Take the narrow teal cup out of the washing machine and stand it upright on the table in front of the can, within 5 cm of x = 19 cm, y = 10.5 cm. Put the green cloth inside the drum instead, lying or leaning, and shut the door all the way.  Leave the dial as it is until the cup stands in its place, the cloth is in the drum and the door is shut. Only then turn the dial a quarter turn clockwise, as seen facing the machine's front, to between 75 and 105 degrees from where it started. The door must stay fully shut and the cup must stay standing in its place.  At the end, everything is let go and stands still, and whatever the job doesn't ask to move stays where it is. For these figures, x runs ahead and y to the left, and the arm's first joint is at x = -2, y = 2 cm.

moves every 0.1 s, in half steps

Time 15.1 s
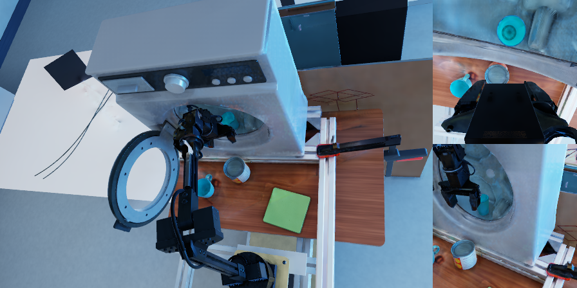C557 R429683341503599512400504494051

R501502513514500503500
R506502524528500506500
R507504526532500506500
R511502523532500506500
R511500511518500503500
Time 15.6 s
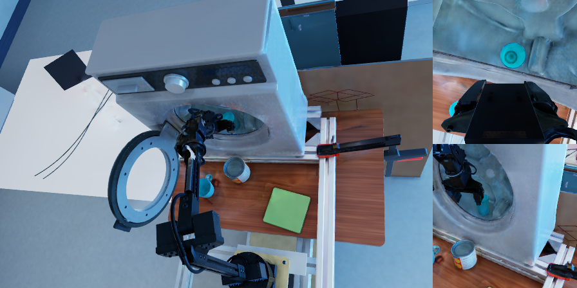C557 R428683348499594535400502492051

R512500507516502504500
R510500514522502504500
R510502512518502503500
R509504504507502503500
R511502504509502504500
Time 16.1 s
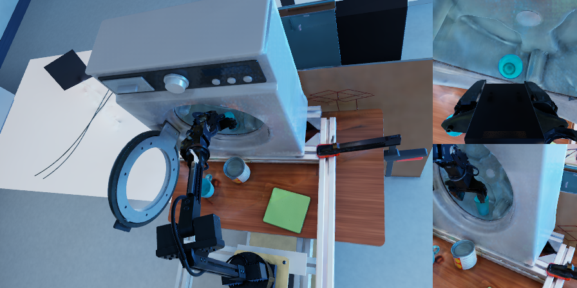C557 R428683352497587549400502491051

R512500509516502504500
R510500508516502504500
R510502508514502503500
R509502504508504501500
R510502497
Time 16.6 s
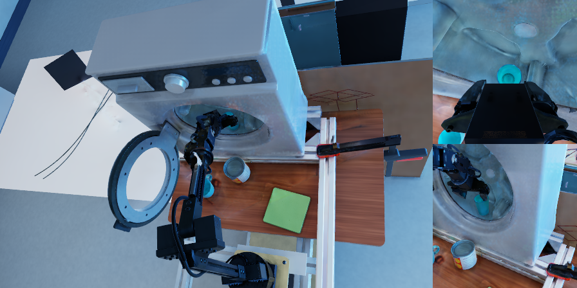C557 R429683355495581559401501489051

R508504495
R508502496
R508500496
R508500496
R506500496
R503502497
hold
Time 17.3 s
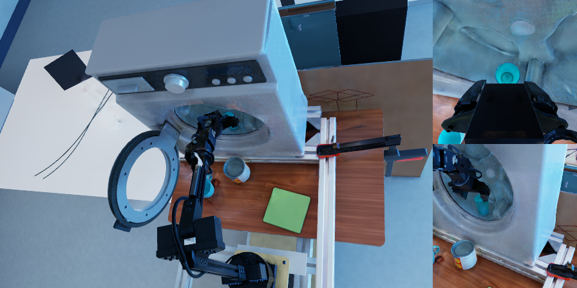C557 R429684355495581559400501491051

hold
hold
R503516516
R501532530
R500540534
R497546531
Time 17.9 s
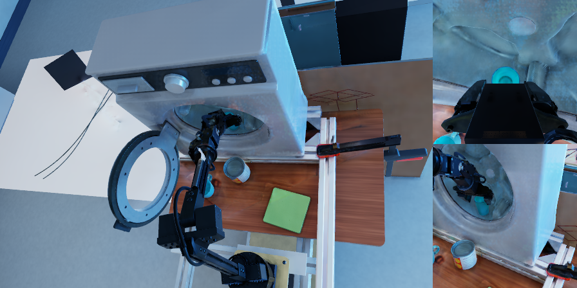C557 R430689358496581559400501492051

R497532525
R499526521
R497514514500498500460
R497506507500498500460
R498502506500498500460
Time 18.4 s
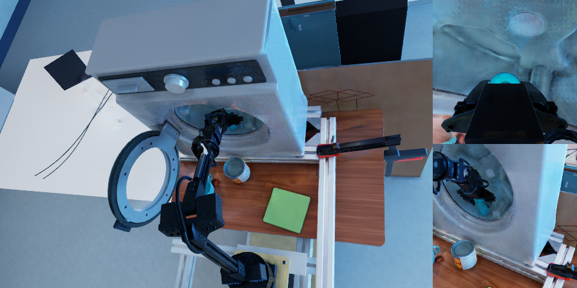C557 R430693361496581559400501492041

R498502506500498500460
R499502504500500500460
R498486499
R500468496
R498456493
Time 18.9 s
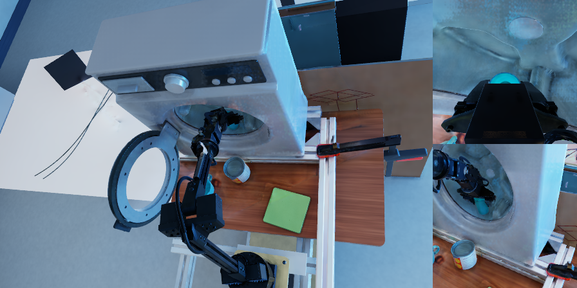C557 R430691361496581558400501492041

R497456490
R500468496
R497486497
R497494497
R497494497
R499494497
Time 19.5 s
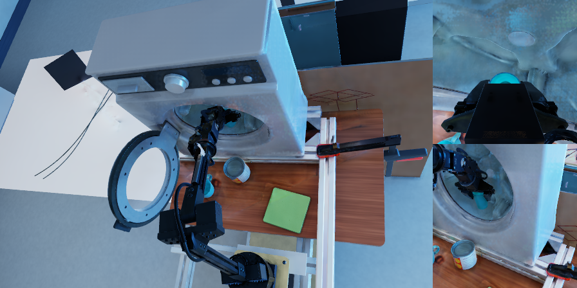C557 R430687360496581559400501492041

R498494499
R496496499
R498496499
hold
hold
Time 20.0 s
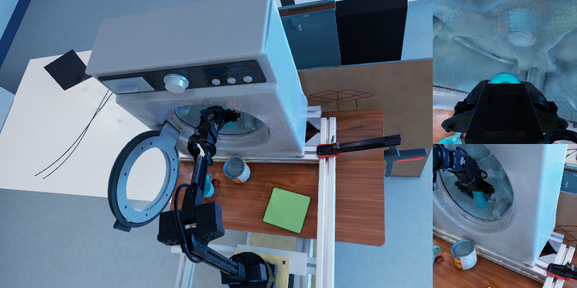C557 R430686360496581559400501492041

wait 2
R496498471500496500490
R493498440498494499490
R494498448
R492502448498494499490
R489508434496494499490
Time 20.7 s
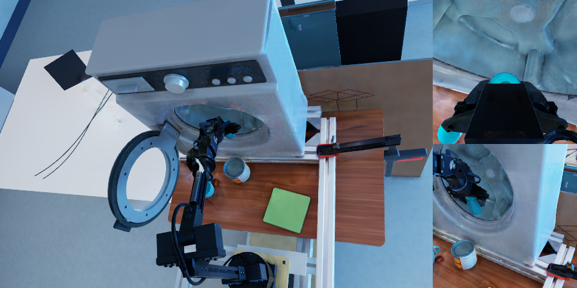C557 R430685349495582558400501490041

R487506431498492499490
R489514432498492499490
R492526431498494499490
R492526437500492500490
R493532440500492500490
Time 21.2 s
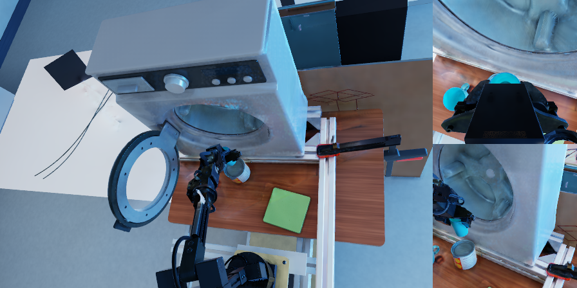C557 R428690332493583555401501485041

R495540440498494499490
R492542441498492499490
R493548450498492499490
R494556453498494499490
R495556456496494499490
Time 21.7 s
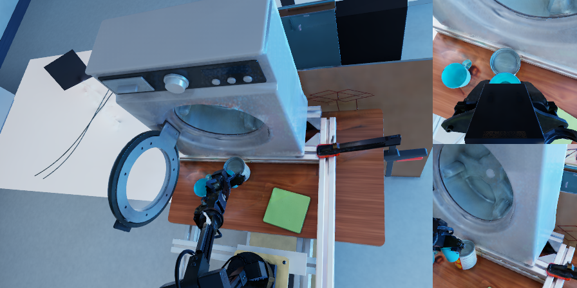C557 R427700320490583555402500482041

R497562469494494498490
R497564484494496498490
R499560487494496498490
R499552485494496498490
R500532487494498498490
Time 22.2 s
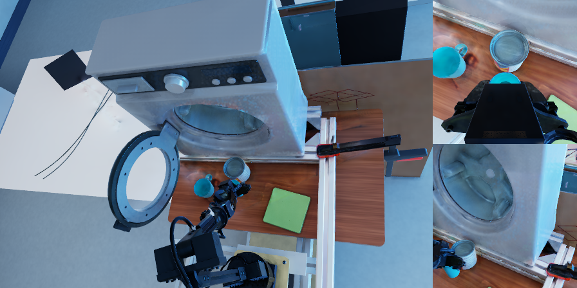C557 R426712317488584554402500478041

R500526489
R498526493
R499528491
R500526489
R501522492
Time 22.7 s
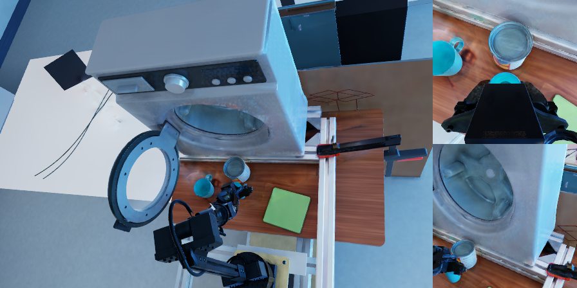C557 R426716317488584553402500478041

R501522492
R498522493
R501518492
R501512492496498499514
R501508492498498499511
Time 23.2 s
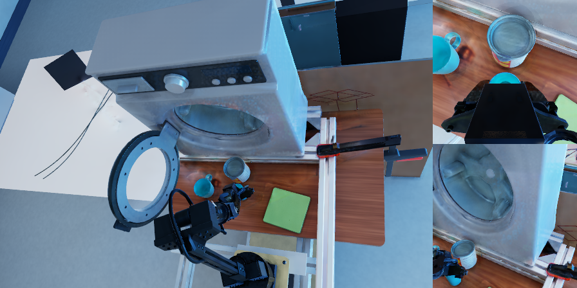C557 R426719317488584553402500478045

R500506494499498497509
R500504494
R500506494
R500504496
R500502496
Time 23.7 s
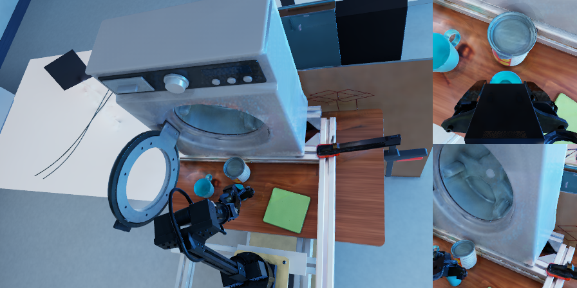C557 R426719317489585552403501478050

hold
hold
hold
hold
R503472486
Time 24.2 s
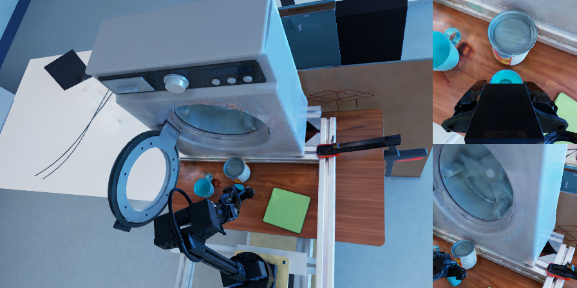C557 R426719316489585552403501477050

R506444472
R512436473501506503486
R519444479501512503486
R529466490491520501492
R537484499485528501500
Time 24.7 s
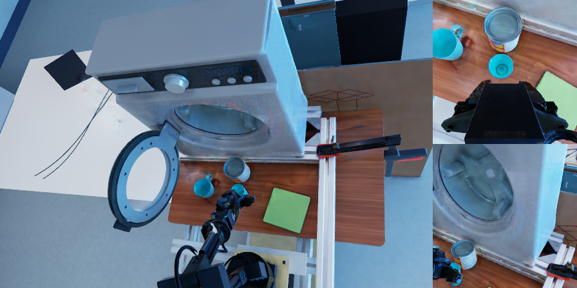C557 R431710308493589545401499486037

R538496501481530499500
R538494506482532502500
R538500506480530501500
R538504506480530503500
R537512503477532504500
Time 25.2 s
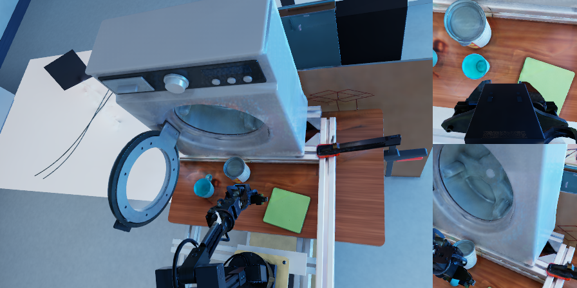C557 R439710309501595530400498509037

R536518501475532503500
R530524499475528503500
R524526498477524504500
R519522501482520504500
R513518499484516503500
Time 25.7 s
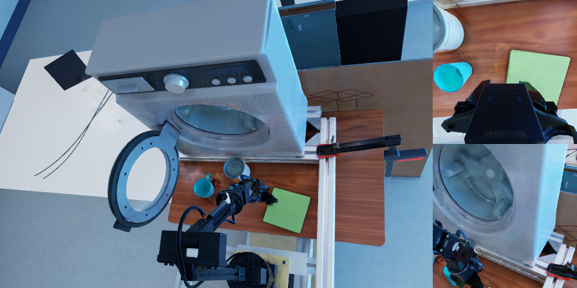C557 R444716309502599513404499527037

R510516497487512501500
R508514501489510502500
R509514499489512502500
R509512499489512502500
R509512499489510502500
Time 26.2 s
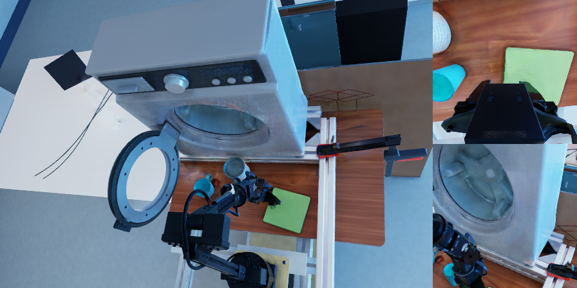C557 R445720308501600503405500532037

R507506503494508500500
R506502500498508499500
R506498502
R504498501
R506498502
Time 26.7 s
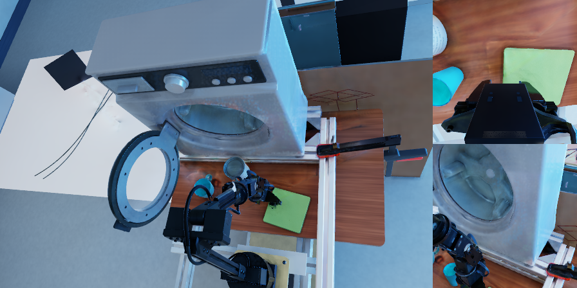C557 R446720308501600502406500535037

R506498502
R504498501
hold
hold
R500522500
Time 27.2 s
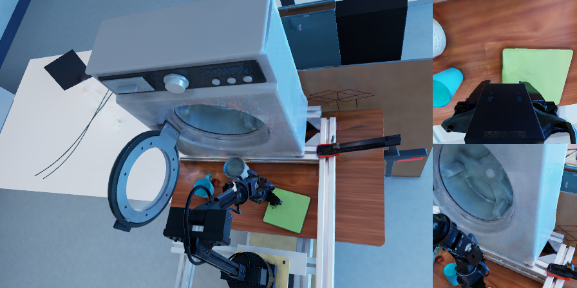C557 R446721308501600501407500536037

R502542501
R501544498
R500534496
R501518498500498500464
R500508500500498500464
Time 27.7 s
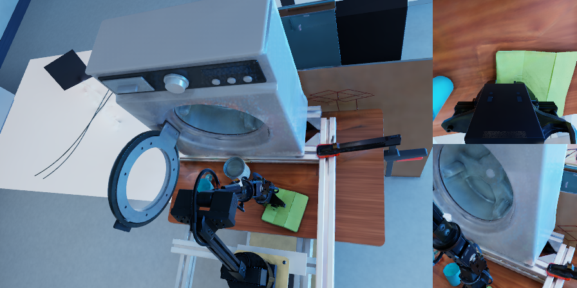C557 R447727308501600501407500538016

R496508500500496500479
R500508496497498501493
R499508497500498500493
R498506495500498500493
R507474494
